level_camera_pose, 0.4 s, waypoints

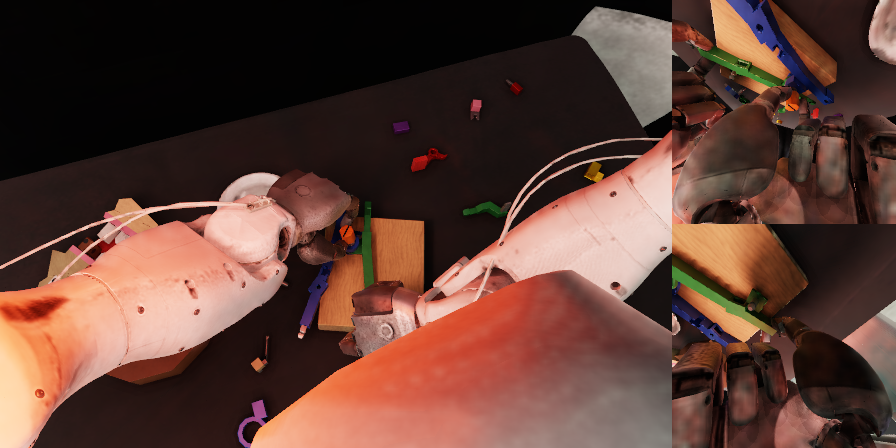R 55 750 132, -5 96 26, 99 8 -11, 7, tips -45 -86 191, -47 -105 195, -28 -77 96, -8 -81 89, 9 -88 81. L 11 717 267, 27 96 3, 20 -8 98, 16, tips -51 80 192, -48 104 192, -29 79 95, -10 81 92, 9 87 82. Camera 801, 0 93 37, 100 0 0
R514687283495596526599508489007t500500500i500500500m500500500r500500500l500500500 L503679317527596503520492598016t500500500i500500500m500500500r500500500l500500500

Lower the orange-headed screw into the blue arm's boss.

R514687283495596526599508489000t499501501i500501500 L503680317526596492558491581000t505509495i503490495
